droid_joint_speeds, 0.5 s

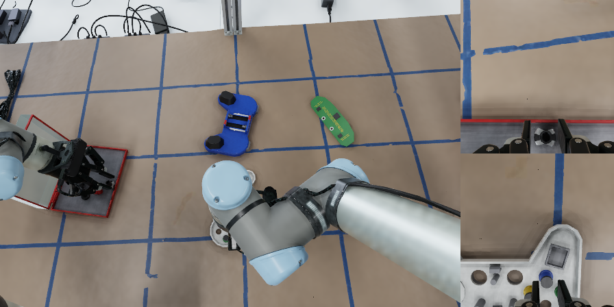R joints 125 -75 120 -135 -90 124, 329 17 60, 0 0 -100, -100 -1 0, 21. L joints -62 -108 -121 -60 67 131, 469 356 34, -7 -49 -87, -99 15 0, 29. Camera 171 -12 823, 42 4 -91, -3 -100 -6

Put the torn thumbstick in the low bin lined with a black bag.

[0.00, 0.00, 0.00, 0.00, 0.00, 0.00, 0.76, 0.00, 0.00, 0.00, 0.00, 0.00, 0.00, 1.00]
